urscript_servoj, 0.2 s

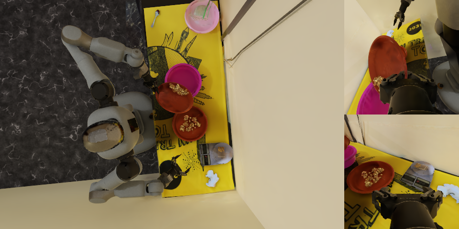R joints -121 72 71 135 19 -32 -38, 299 -342 130, 78 22 -59, 29 -96 3, 102. L joints 148 -17 -89 -136 -21 -5 45, 262 137 191, 19 -75 -63, -90 13 -42, 9. Camera 324 30 1994, -1 -3 -100, 95 -32 0
servoj([-2.1129, 1.2486, 1.2474, 2.3564, 0.3301, -0.5502, -0.6651]) # right
rq_move(0) # right
servoj([2.5783, -0.2963, -1.5451, -2.3697, -0.3725, -0.0911, 0.7919]) # left
rq_move(233) # left

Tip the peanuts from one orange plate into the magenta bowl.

servoj([2.5525, -0.2530, -1.5570, -2.2887, -0.6206, -0.0011, 0.8281]) # left
rq_move(255) # left
